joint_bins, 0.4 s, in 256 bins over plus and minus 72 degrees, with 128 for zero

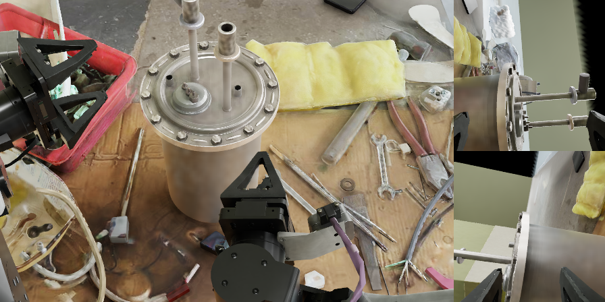R joints 70 66 17 44 79 83, 233 -40 228, 98 -17 -2, -5 -21 -98, 43. L joints 22 87 40 49 79 -87, 362 159 265, 55 -84 1, -7 -4 100, 89. Camera -133 22 784, 58 -3 -81, -5 -100 0

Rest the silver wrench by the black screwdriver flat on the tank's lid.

113 122 126 106 109 103 124 128 127 128 127 127 128 255
